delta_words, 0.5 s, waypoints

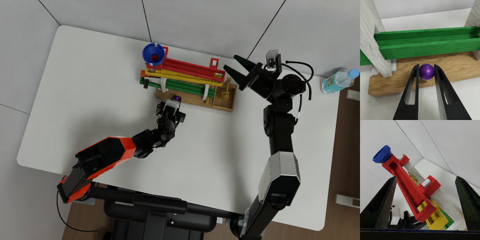R 158 750 302, -78 2 62, 52 57 63, 71. L -7 982 255, 34 29 90, 93 4 -36, 19. Camera 1047, 1 98 18, 100 -1 0

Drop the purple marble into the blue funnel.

R right 0 tipaway 0 open 1 L left 21 up 214 near 2 tipaway 1 tipright 3 close 19
